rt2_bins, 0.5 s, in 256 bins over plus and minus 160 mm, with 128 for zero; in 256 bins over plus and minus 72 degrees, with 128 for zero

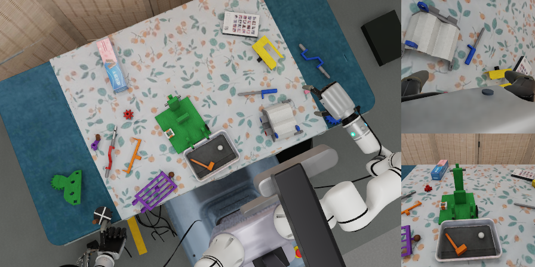R 308 -375 201, 40 43 -81, 85 14 50, 99, tips -9 40 130, -9 156 138, -17 87 82, -34 86 77, -53 91 74. L 248 459 92, 96 -27 0, -2 -11 -99, 4, tips -5 80 131, -3 110 136, 7 85 85, 25 87 81, 44 93 78. Camera 255 77 1385, 10 -5 -99, -44 -90 0

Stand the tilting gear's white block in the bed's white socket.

0 128 128 128 128 128 128 0 128 128 128 128 128 128 128 128 128 128 128 128 128 128 128 181 36 153 77 154 149 255 128 128 128 128 128 128 128 128 128 128 128 128 128 128 128
